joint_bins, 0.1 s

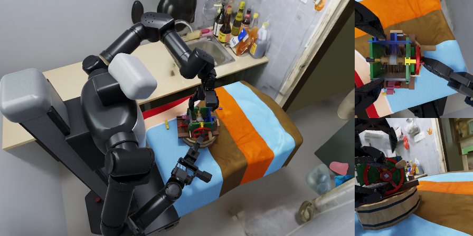R joints 29 -27 7 -123 -119 19 -5, 376 -71 142, 75 65 -14, -25 8 -97, 34. L joints 68 157 72 -105 43 54 -60, 422 24 213, -9 -8 -99, -94 35 5, 92. Camera 32 -555 1146, 23 53 -82, 92 -40 0

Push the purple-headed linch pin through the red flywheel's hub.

135 124 123 125 126 130 132 95 133 112 131 132 129 114 129 228
